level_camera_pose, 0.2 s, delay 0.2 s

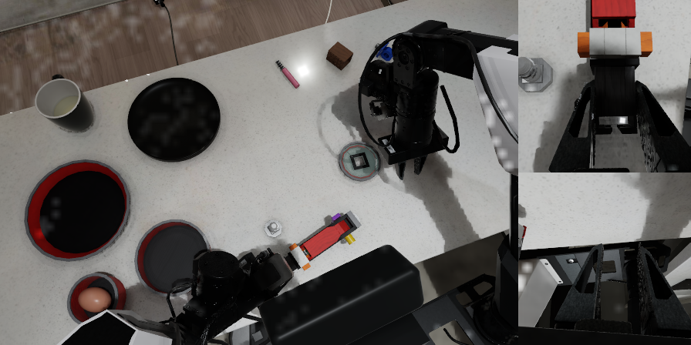R 280 625 211, 23 86 -45, 96 -12 26, 25. L 46 674 42, 68 60 43, 54 -1 -84, 28. Camera 718, 0 95 32, 100 0 0
R570656303523586455596488526025 L511668261568560543554499416028

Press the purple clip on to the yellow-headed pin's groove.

R570656303523586455596488525024 L511672262567558546557500417000
